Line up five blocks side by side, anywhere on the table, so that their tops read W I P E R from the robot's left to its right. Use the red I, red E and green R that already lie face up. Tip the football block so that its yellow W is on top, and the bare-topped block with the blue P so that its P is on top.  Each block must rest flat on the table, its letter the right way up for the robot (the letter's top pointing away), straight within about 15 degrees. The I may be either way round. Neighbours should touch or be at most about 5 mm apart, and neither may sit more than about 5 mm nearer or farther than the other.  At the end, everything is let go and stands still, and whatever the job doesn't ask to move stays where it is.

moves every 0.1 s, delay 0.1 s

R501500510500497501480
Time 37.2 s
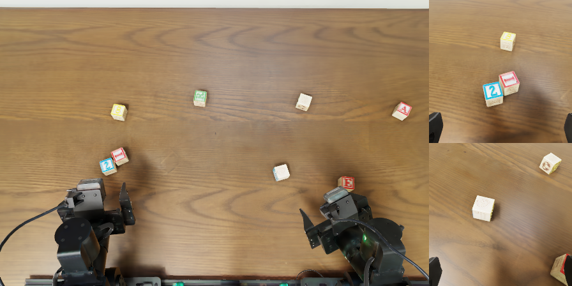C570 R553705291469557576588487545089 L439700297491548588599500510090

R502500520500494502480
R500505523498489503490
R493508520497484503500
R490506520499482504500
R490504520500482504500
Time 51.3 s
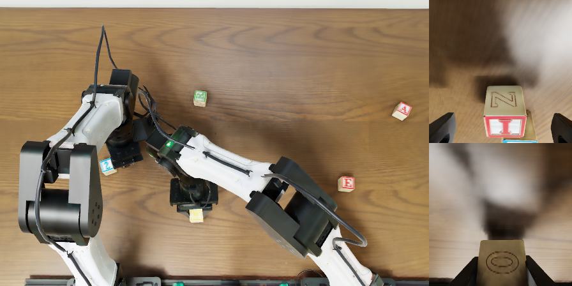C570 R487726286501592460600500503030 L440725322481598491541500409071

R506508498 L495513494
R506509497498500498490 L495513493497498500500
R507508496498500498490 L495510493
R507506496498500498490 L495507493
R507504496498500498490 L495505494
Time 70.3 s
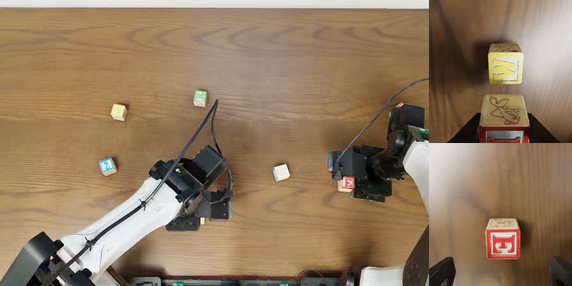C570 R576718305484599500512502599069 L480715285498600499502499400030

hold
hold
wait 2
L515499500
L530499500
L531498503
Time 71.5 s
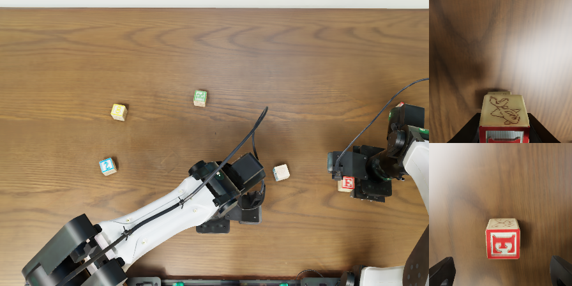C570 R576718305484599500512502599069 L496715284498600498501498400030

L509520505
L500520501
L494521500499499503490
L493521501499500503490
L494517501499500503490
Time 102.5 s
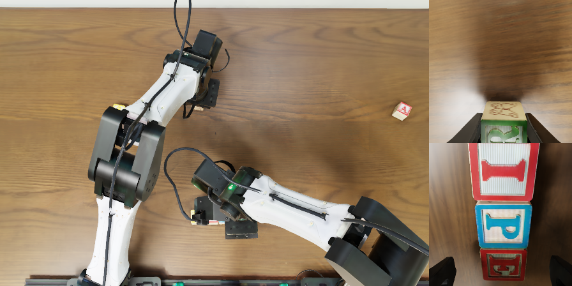C570 R512724286504600498498502600069 L487726359502598521598502482030

R515477516503508505500 L514450490508518496490
R521483514502508503500 L513457481507518496490
R525488511501507502500 L512470474505518497490
R527490508501506502500 L515479470504519498490
R529493506500505501500 L516481469504519498490
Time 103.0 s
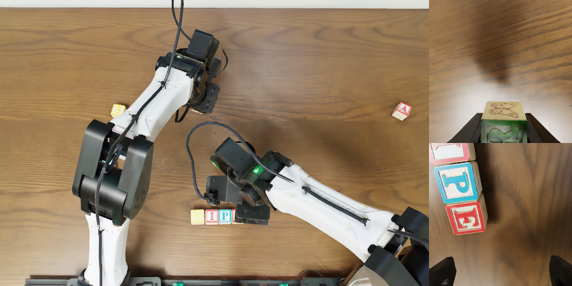C570 R517715293498600503511497599069 L488717352508597522593500463030

R529493505500505501500 L516480470505520497490
R529494505500505501500 L516480472505519497490
R528494505500505501500 L516480472505519497490
R527494505499505502500 L516482471505519497490
R527495505499504502500 L515483470504520497490
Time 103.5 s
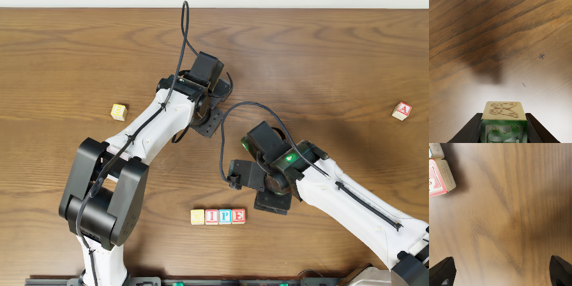C570 R528712299496600507522494597069 L492717338514597519583500444030

R526496505499504502500 L515483470504520497490
R525496504499504502500 L516483471504519496490
R525497504499504503500 L516483471505519496490
R525497504499504503500 L516484471504519496490
R524497504499504503500 L516485470504519496490
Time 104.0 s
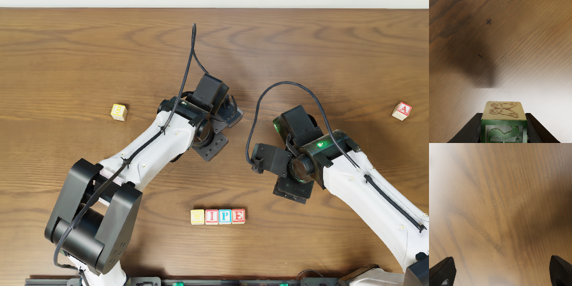C570 R539709305495599510532492594069 L495716325519597515568498427030

R523498504499504503500 L516486470504519496490
R522497505499504504500 L515486469504519496490
R522497506499504504500 L515486470504519496490
R520497508500504504500 L515486470504519496490
R517496508500502504500 L515487470504519496490
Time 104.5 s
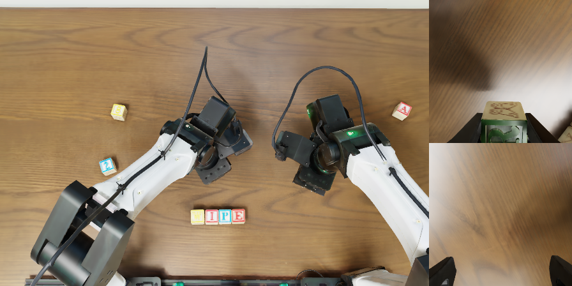C570 R550709310494599511542493590069 L498715312522597510550498413030

R514496508500500503500 L515487469503519496490
R506496506500499503500 L515488469503519496490
R500497504500498503500 L515488469503519496490
R497498502500498503500 L513489467502519496490
R497499501 L512489469502517496490
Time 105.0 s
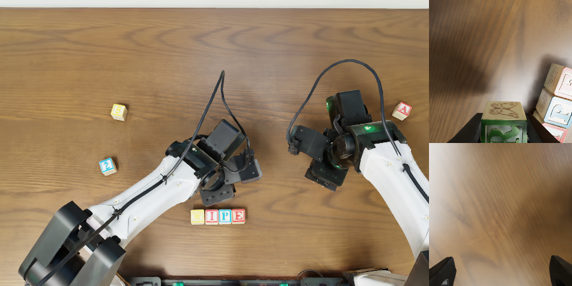C570 R555708312493599512545493589069 L502715299525597505529498404030

R497499500 L510490477502513496490
R498499500 L509490480501511497490
R498499501 L508491482501510497490
R499499501 L508491482501510497490
L507491484501509497490
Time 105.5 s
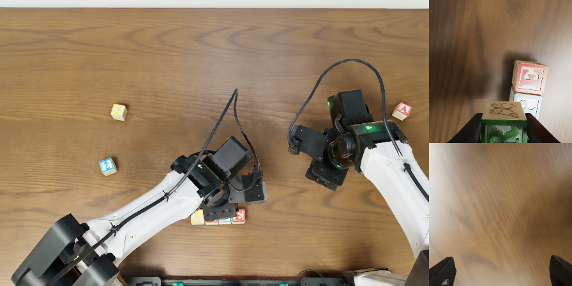C570 R555708312491599511544494589069 L504715291526597501514498401030

L506491488501507497490
L505493489501506497490
L505495490501505497490
L506496490501505496490
L507496491502505496490
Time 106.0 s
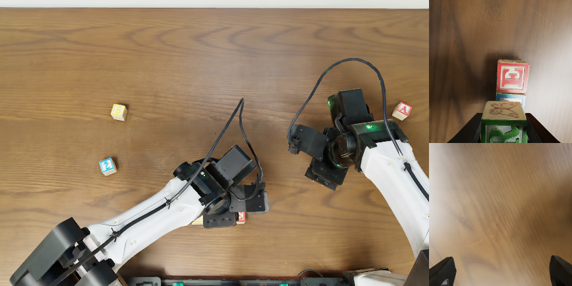C570 R554708312490599512544494590069 L504716287525597499507497400030

L507494493502504496490
L506492495502503496490
L506490498502502496490
L506490498502502496490
L506490499502502496490
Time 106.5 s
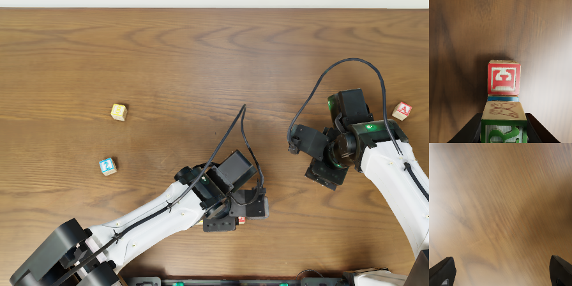C570 R554708312490599512544494590069 L505717285525597498505497400030

L506490499502502496490
L506492499501502496490
L504495499
L502498499
L502498500
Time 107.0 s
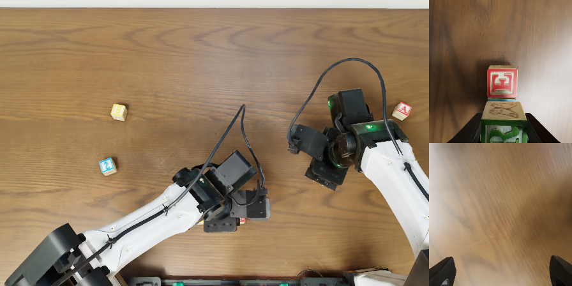C570 R554708312490599512544494590069 L506715285529596499503498400030

hold
hold
hold
L515499502
L530498502
L531498504
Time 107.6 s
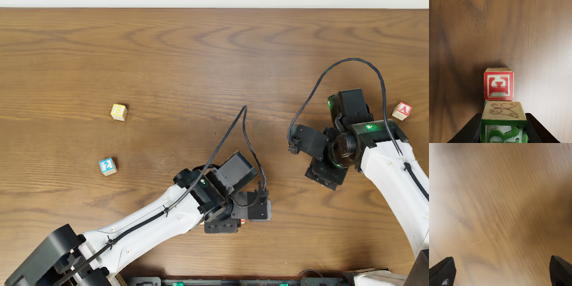C570 R554708312490599512544494590069 L510714284530595498500498400030

L534500507501496501490
L536500508500495502490
L530501508501495502490
L518513508501495502490
L508524508501495503490
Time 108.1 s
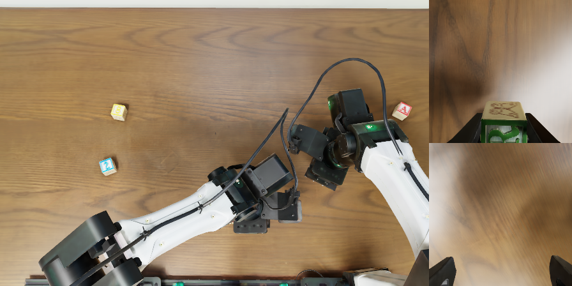C570 R554708312490599512544494590069 L523713284532595498500498400030

L504526507501496504490
L496528504500496505490
L491527503500497505490
L487528502499497506490
L487525502498497506490
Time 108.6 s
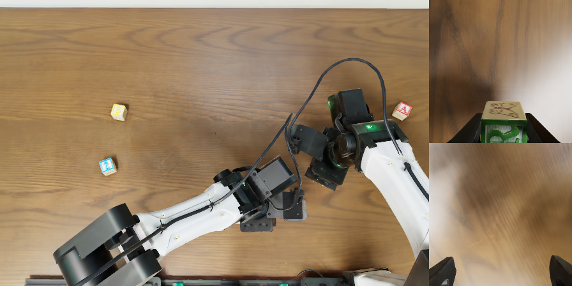C570 R554708312490599512544494590069 L525719285534594500500500400030

L487522503499497506490
L487520503499497505490
L486521502499497505490
L486521502499497506490
L486520502499497505490
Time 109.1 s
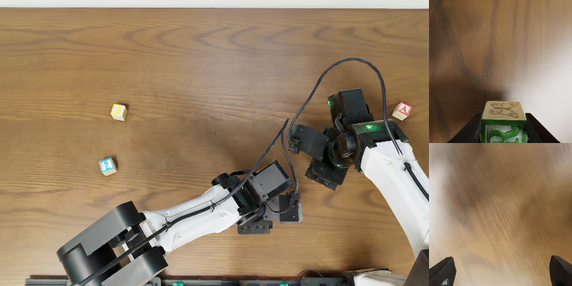C570 R554708312490599512544494590069 L524722285533594500500500400030

L486519503499497505490
L486517504499497505490
L488515505499497505490
L489513505499497505490
L489513505499498505490
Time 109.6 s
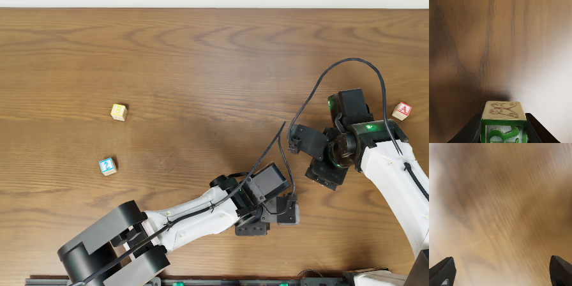C570 R554708312490599512544494590069 L523724284533594500501499400030

L490513505499498505490
L490513505499497505490
L491510503500498504490
L494506502501498503490
L496503502
L498502502
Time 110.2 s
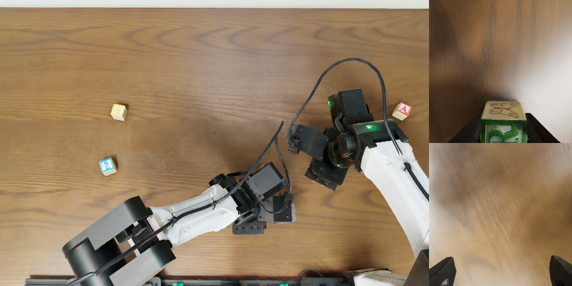C570 R554708312490599512544494590069 L521727285529596500502499400030

hold
hold
hold
hold
L500500499499500500540
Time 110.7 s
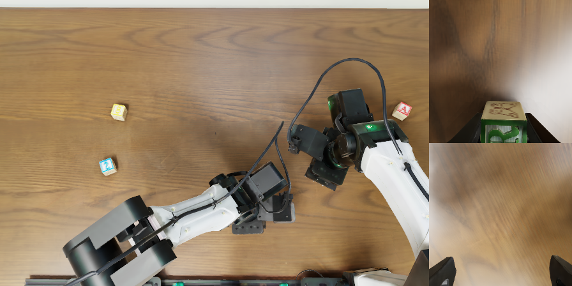C570 R554708312490599512544494590069 L520727285528596500502500400030

L500500499499500500540
L500500499499500499525
hold
hold
L502499499
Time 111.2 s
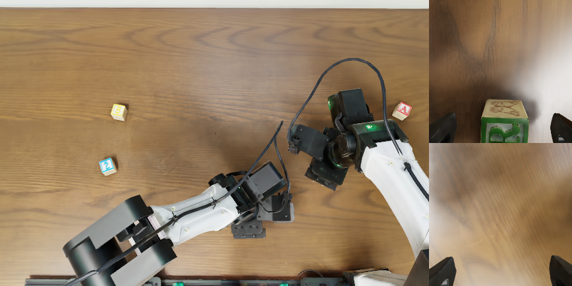C570 R554708312490599512544494590069 L520728286528596500503499400070

L502499499
L504485500
L506472501
L505460509
L508449521504500494500
L503451528505501493500
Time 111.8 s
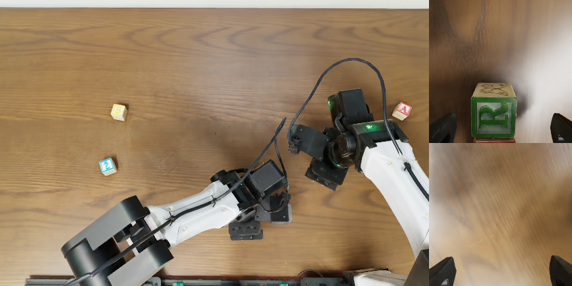C570 R555708312490599512544494590069 L517724284523597496504495400070

L498458529505502493500
L494466528505503494500
L493469527504504495500
L499472520505505494500
L501473520505505494500
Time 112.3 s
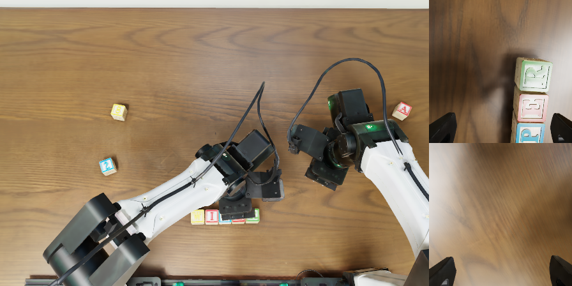C570 R555708312490599512544494590069 L512715294524597497507495400070

L501476517505505495500
L500476519505504495500
L501478517504504495500
L502480515504503495500
L503482513504503495500
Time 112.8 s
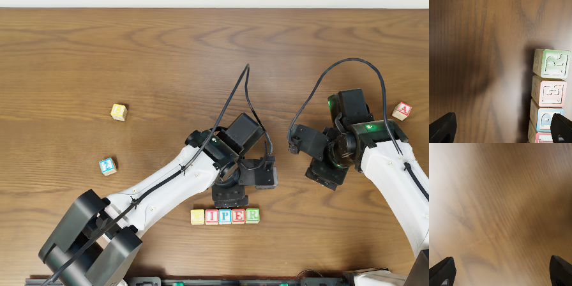C570 R555708312490599512544494590069 L509712300526597497506496400070

L503483512504503496500
L503483512504503497500
L503483513504503497500
L503485511503503497500
L504487509503503497500
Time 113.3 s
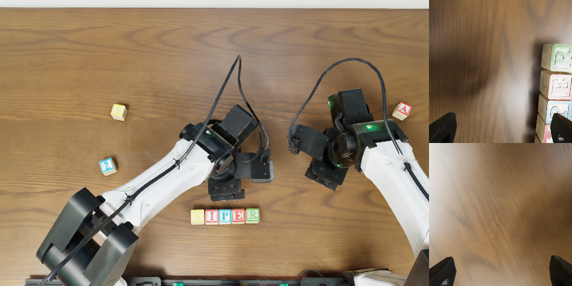C570 R555708312490599512544494590069 L507710303527596498505497400070

L506489506503503497500
L506489505502503497500
L506490504502502497500
L506490504502502497500
L505491504502502498500
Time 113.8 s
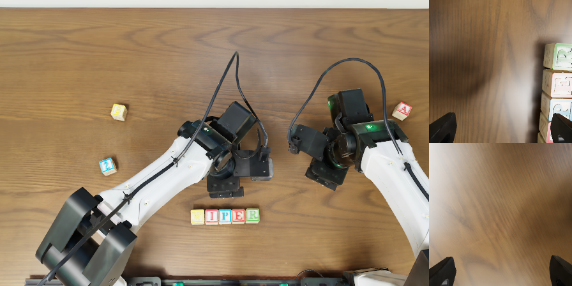C570 R555708312490599512544494590069 L507709303528596498504497400070

L504493503
L502496501
hold
hold
hold
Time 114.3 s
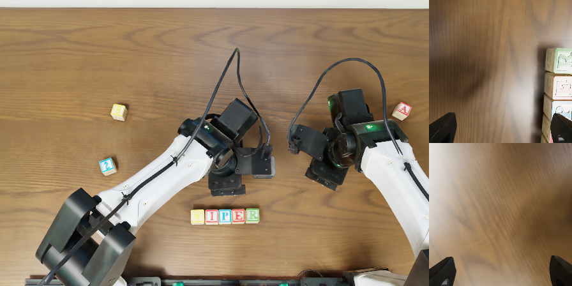C570 R555708312490599512544494590069 L508708304529596499503498400070

hold
hold
hold
hold
hold
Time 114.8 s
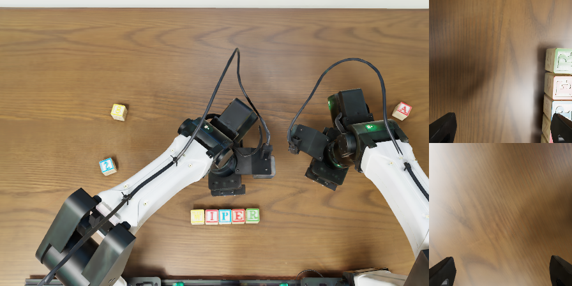C570 R555708312490599512544494590069 L508708304529596499503498400070

hold
hold
hold
hold
hold
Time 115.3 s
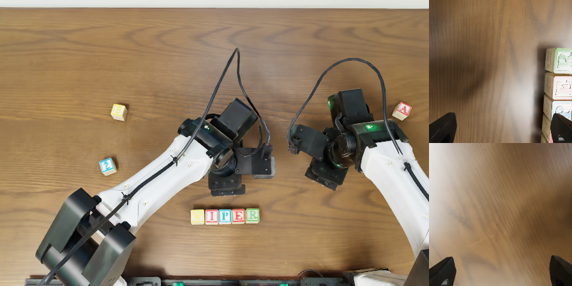C570 R555708312490599512544494590069 L508708304529596499503498400070

done
